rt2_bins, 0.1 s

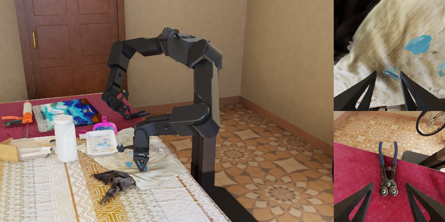R 332 -381 41, -67 -20 -71, -29 96 0, 74. L 440 263 30, 1 0 -100, -33 -94 0, 53. Base. Camera 850 1622 805, -34 -88 -34, -93 36 0

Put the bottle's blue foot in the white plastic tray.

0 128 128 128 128 128 128 63 128 127 127 128 128 128 132 128 128 128
